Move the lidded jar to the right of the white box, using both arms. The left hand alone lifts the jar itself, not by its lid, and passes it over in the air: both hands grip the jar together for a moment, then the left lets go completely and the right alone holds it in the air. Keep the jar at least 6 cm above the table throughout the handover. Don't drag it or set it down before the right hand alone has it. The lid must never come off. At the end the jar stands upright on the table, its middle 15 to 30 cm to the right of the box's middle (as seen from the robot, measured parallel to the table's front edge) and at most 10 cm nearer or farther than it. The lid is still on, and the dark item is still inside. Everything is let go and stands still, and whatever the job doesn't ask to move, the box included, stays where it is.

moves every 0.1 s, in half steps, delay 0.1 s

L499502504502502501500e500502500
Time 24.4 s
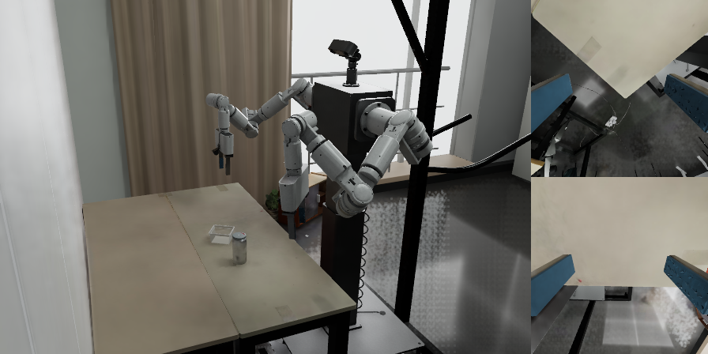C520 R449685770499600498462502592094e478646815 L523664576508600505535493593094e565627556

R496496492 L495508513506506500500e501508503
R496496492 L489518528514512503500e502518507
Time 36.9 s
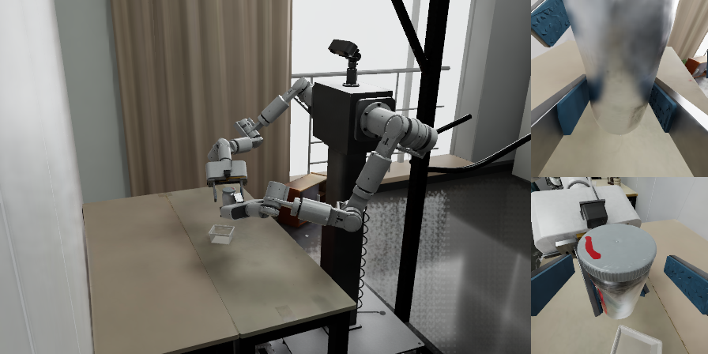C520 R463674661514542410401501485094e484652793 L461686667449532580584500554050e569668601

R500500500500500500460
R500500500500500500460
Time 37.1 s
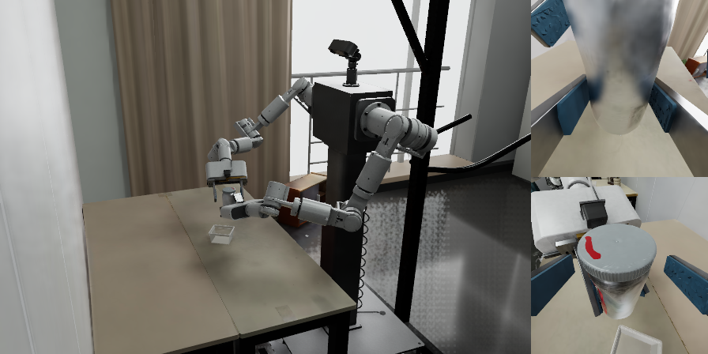C520 R463674661514542410401501485089e484652793 L461686667449532580584500554050e569668601

R500500500500500500460
R500500500500500500460
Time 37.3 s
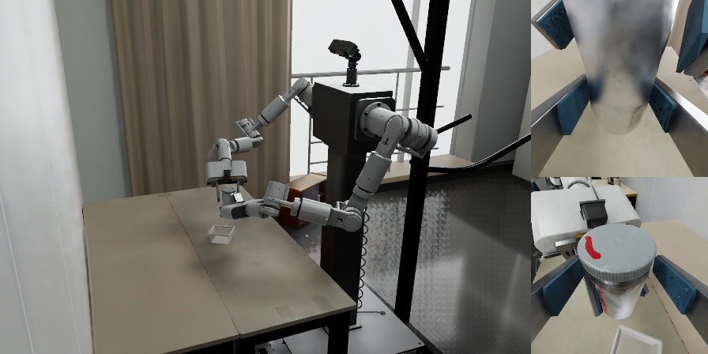C520 R463674661514542410401501485063e484652793 L461686667449532580584500554050e569668601

R500500500500500500460
R500500500500500500460
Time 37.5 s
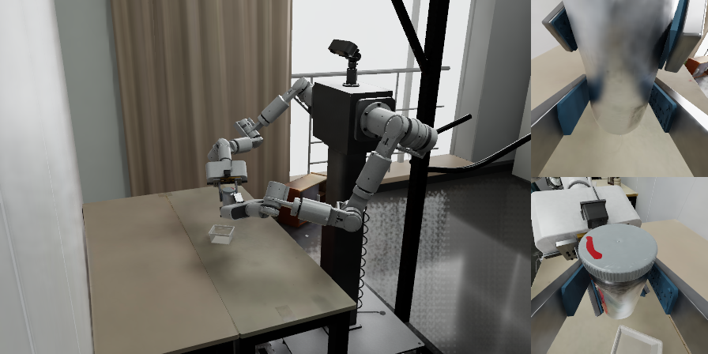C520 R463674661514541410401501485052e484652793 L461686667449532580584500554050e569668601

R500500500500500500460
R500500500500500500460
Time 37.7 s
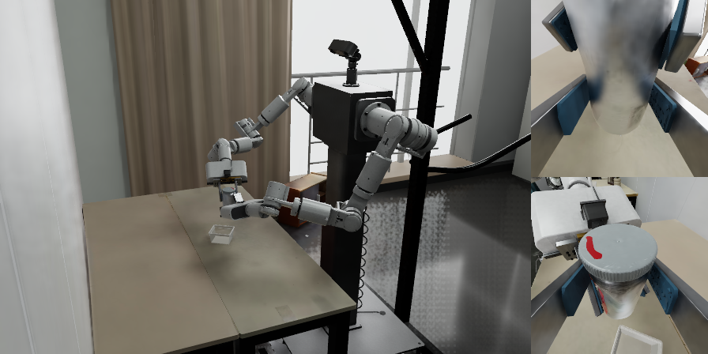C520 R463674661514541410401501485052e484652793 L461686667449532580584500554050e569668601

hold
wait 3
L501500498500500500540
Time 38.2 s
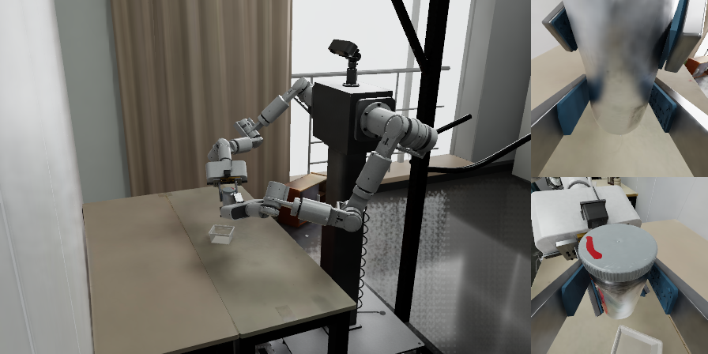C520 R463674661514541410401501485052e484652793 L461686667449532580584500554050e569668601

L501498498500500500540
L501498498500500500539
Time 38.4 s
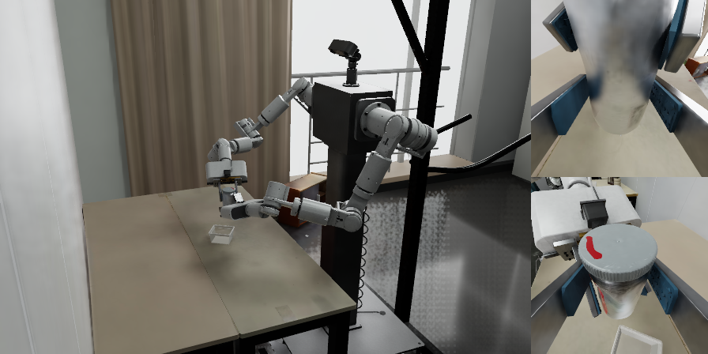C520 R463674661514541410401501485052e484652793 L461685667449531580584500554062e569668601

L501498498500500500525
L506492489500500500512
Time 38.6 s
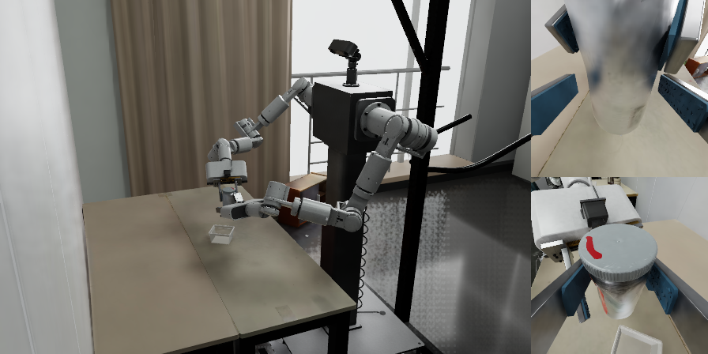C520 R463674661514541410401501485052e484652793 L460685667449531580584500554094e570668601

L511486481
L512486479e512500473
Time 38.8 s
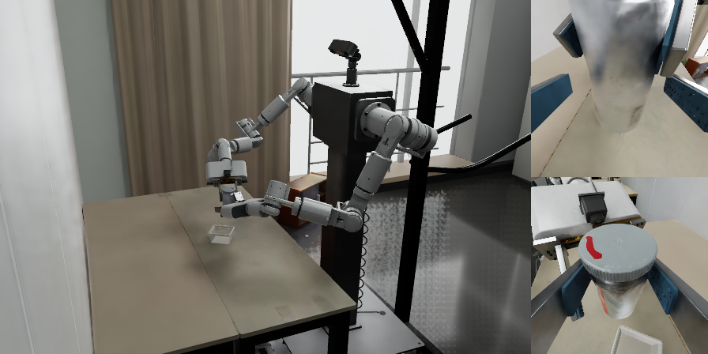C520 R463674661514541410401501485052e484652793 L461684665449531580584500554094e570668600

L511486481e512500474
L513488482
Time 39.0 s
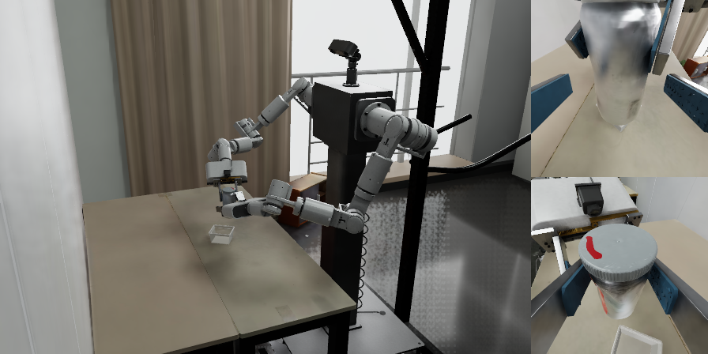C520 R463674661514541410401501485052e484652793 L462682663449531580584500554094e571668597

L511488481
L511486481
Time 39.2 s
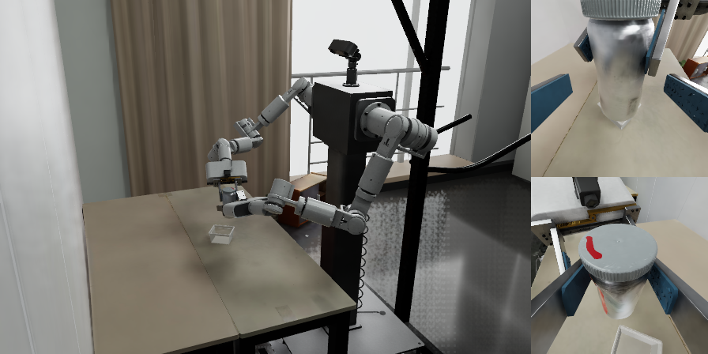C520 R463674661514541410401501485052e484652793 L464681661449531580584500554094e572668596

L514486480
L514486480
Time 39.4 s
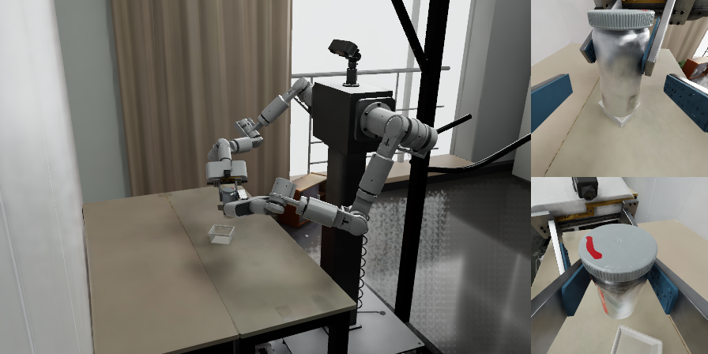C520 R463674661514541410401501485052e484652793 L465679659449531580584500554094e573668594

L511486483
L506492489
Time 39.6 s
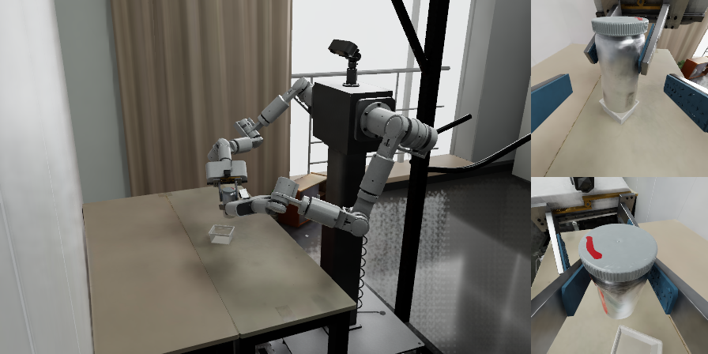C520 R463674661514541410401501485052e484652793 L466677657449531580584500554094e574668593

hold
hold
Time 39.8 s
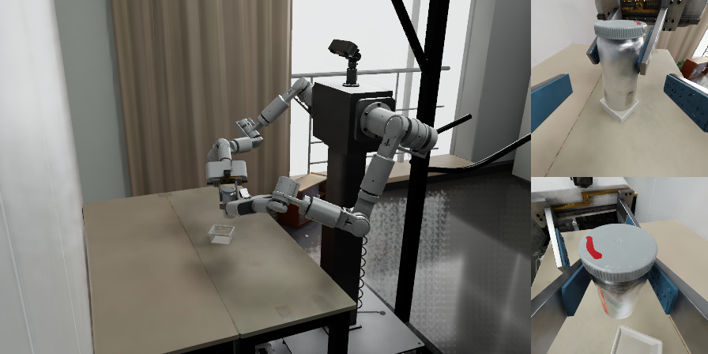C520 R463674661514541410401501485052e484652793 L467677656449531580584500554094e574668592

hold
R495504507498502499490e501504509
R481512529494506500490e506512534
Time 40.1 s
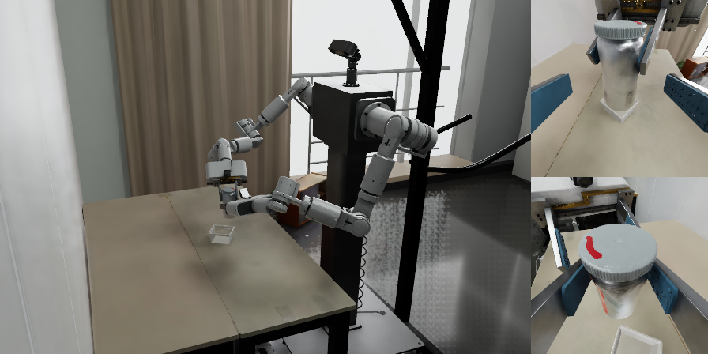C520 R463674661513541410401501486052e484653795 L467677656449531580584500554094e574668592

R462524556489514500490e513518569
R447536585490522498490e519520597
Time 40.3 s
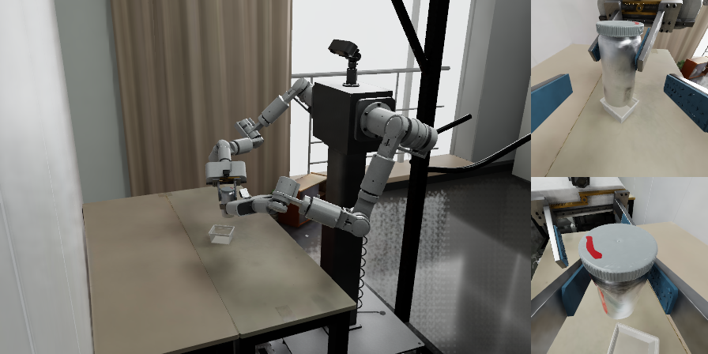C520 R460675665510538408401500489052e485654798 L467677656449531580584500554094e574668592

R434552614491530496490e528516619
R433560633494534498490e537508629
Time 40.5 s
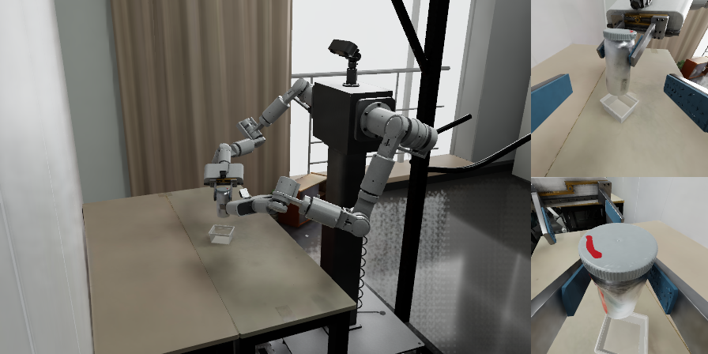C520 R452681678499533406400500501052e488656813 L467677656449531580584500554094e574668592

R434570653499538497490e542496633
R439574663503538497490e543482629
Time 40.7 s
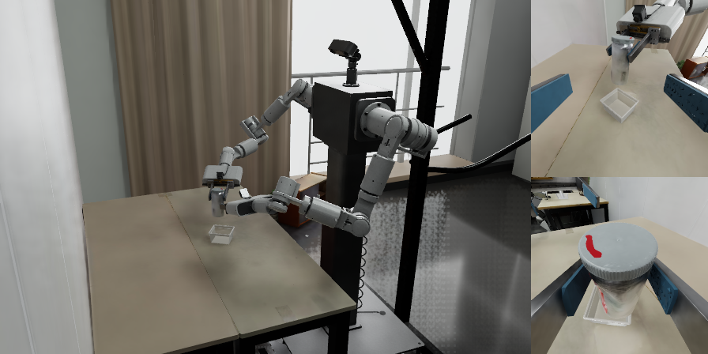C520 R445688694486532406401500515052e492656827 L467677656449531580584500554094e574668592

R451576659510536495490e541472614
R465568645513532494490e536468592
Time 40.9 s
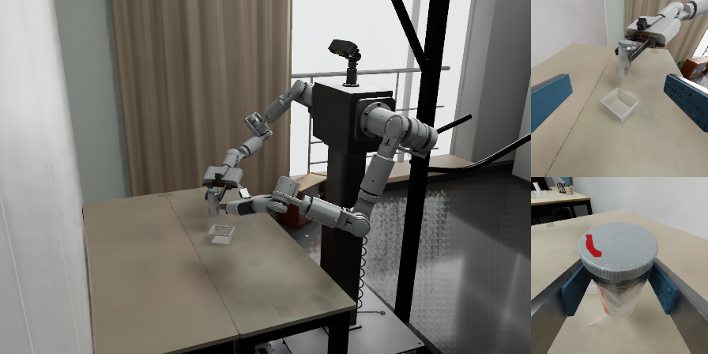C520 R441694707477534409403501525052e496654836 L467677656449531580584500554094e574668592

R475554617512524496490e529472571
R486532572510514497490e518482539
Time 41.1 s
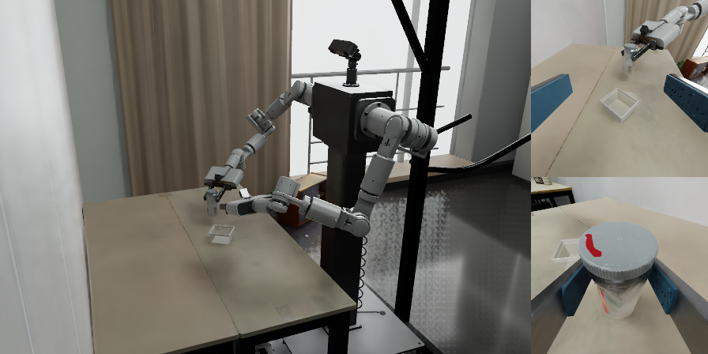C520 R437701724466540415407501537052e500650847 L467677656449531580584500554094e574668592

R496512528503506499490e505492515
R500504504
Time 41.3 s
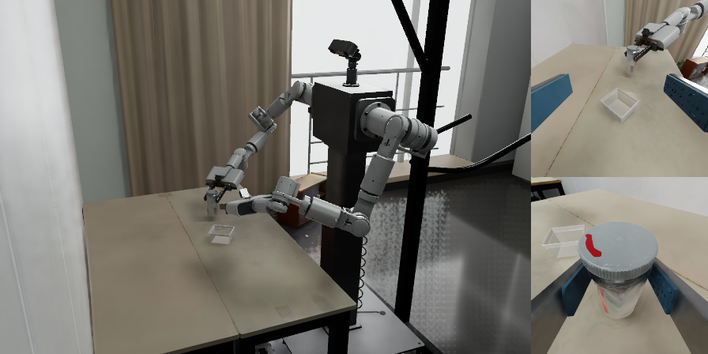C520 R436703728464541416408500539052e501649849 L467677656449531580584500554094e574668592

hold
hold
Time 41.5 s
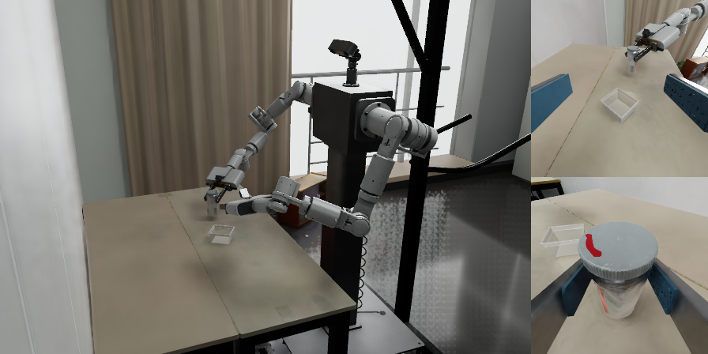C520 R436703727464541416408501540052e501649849 L467677656449531580584500554094e574668592

hold
hold
R500504500500500500506
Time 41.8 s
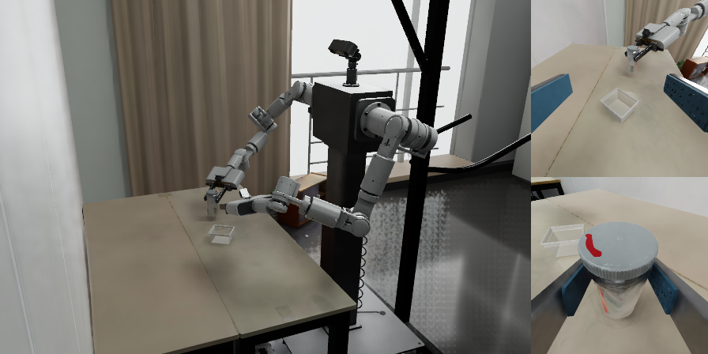C520 R436703727464541416408501540052e501649849 L467677656449531580584500554094e574668592

R500508500
R500508500
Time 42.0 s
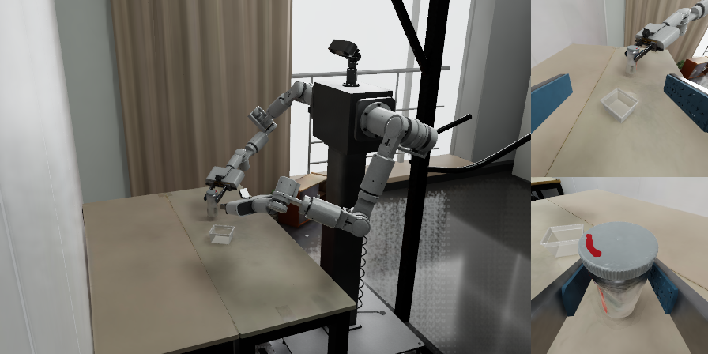C520 R436704728464541416408501540052e501649849 L467677656449531580584500554094e574668592

R500508500
R500508500
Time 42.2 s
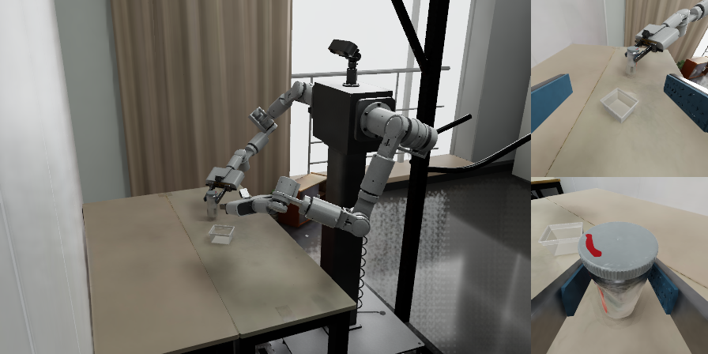C520 R436705728464541416408500540052e502650849 L467677656449531580584500554094e574668592

R503506499
R503504499
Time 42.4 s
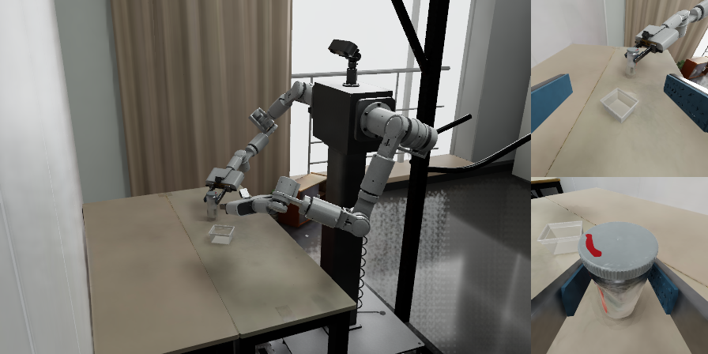C520 R436705728464541416408501540052e502651849 L467677656449531580584500554094e574668592

R500504500
R500504500
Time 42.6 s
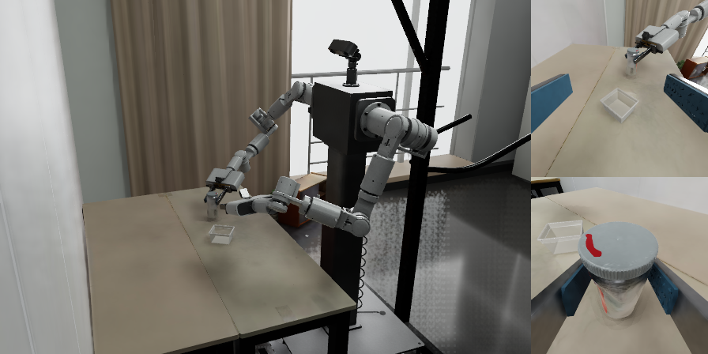C520 R436706728464541416408501540052e502651848 L467677656449531580584500554094e574668592

R500506500
R500506500
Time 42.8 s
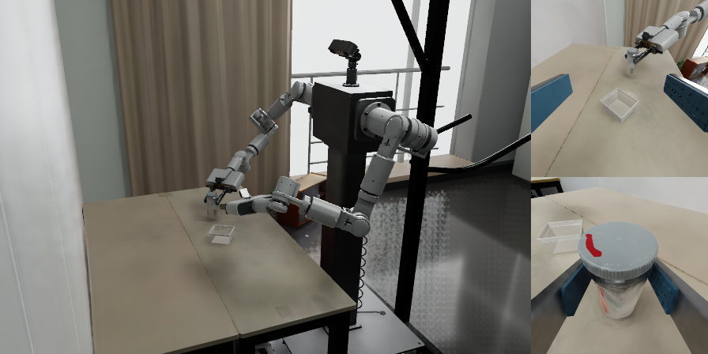C520 R436706728464541416408501540052e503651848 L467677656449531580584500554094e574668592

R500504500
R500504500
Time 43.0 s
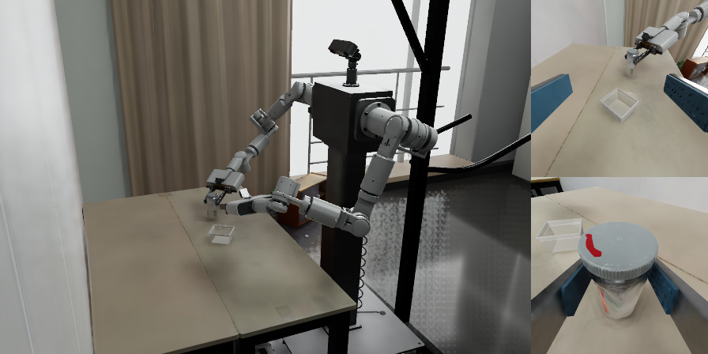C520 R436707728464541416408501540052e503652848 L467677656449531580584500554094e574668592

R500504500
R500504500
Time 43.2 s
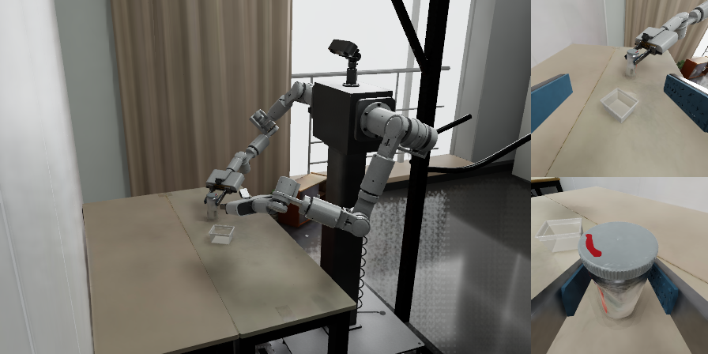C520 R436707728464541416408501540052e503652848 L467677656449531580584500554094e574668592

R500506500
R500506500
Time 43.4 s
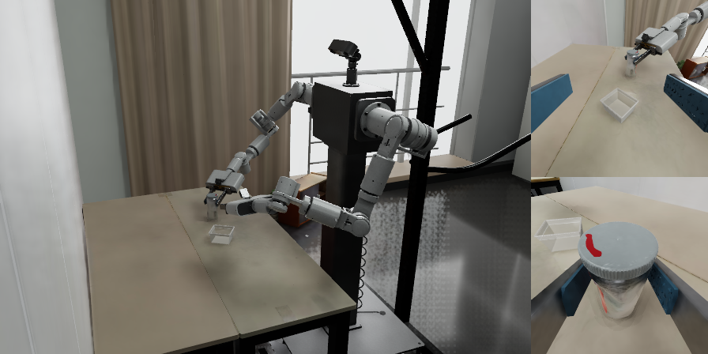C520 R436708728464541416408500540052e503653847 L467677656449531580584500554094e574668592

hold
hold
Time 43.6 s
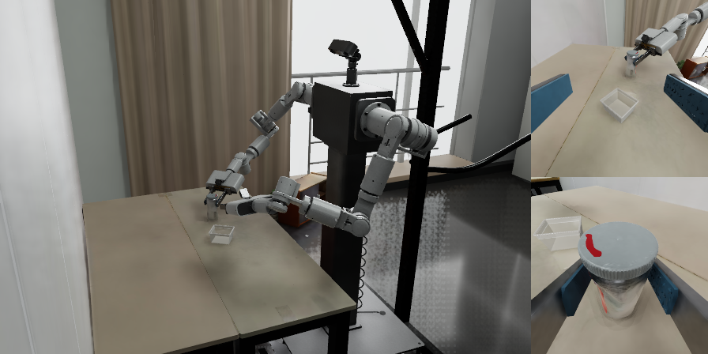C520 R436708728464541416408501540052e504653847 L467677656449531580584500554094e574668592

hold
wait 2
R500500500500500500540
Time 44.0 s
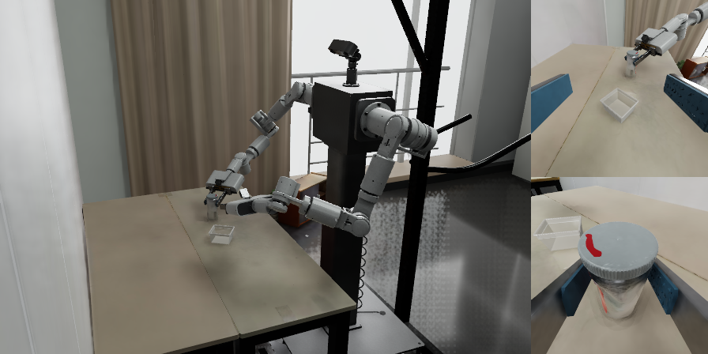C520 R436708728464541416408501540052e504653847 L467677656449531580584500554094e574668592

R502498501500500500540
R501498503500500500532
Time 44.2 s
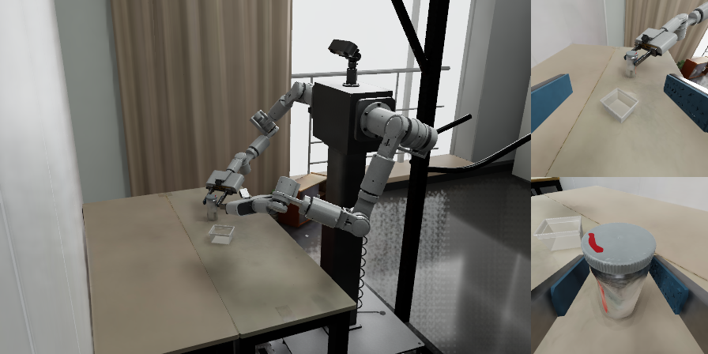C520 R436708728464541416408501540069e504653847 L467677656449531580584500554094e574668592

R501498503500500500519
R505492510500500500505
